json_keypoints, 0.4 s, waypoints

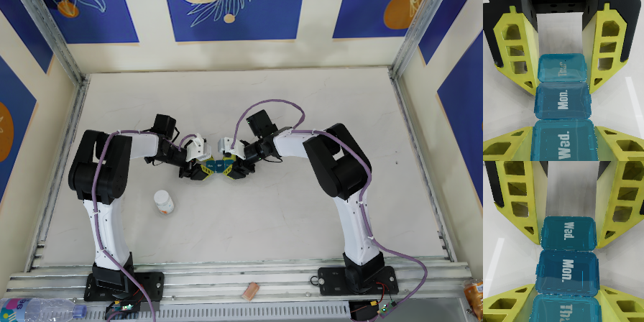R 349 40 18, -5 79 -62, 100 6 -1, 38. L 348 87 24, -1 -82 -57, -100 0 2, 39. Camera -178 -11 956, 50 0 -86, -2 -100 -2
{"right": {"points": [355.9, -54.2, 92.1, 320.3, 38.5, 18.6, 378.7, 41.9, 17.9]}, "left": {"points": [349.4, 185.9, 92.7, 318.3, 87.3, 24.9, 377.7, 87.4, 23.6]}}

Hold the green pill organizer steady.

{"right": {"points": [356.9, -54.2, 92.3, 325.4, 39.5, 18.8, 380.5, 41.2, 18.1]}, "left": {"points": [369.9, 184.9, 94.8, 325.0, 85.8, 37.3, 378.2, 85.5, 22.7]}}
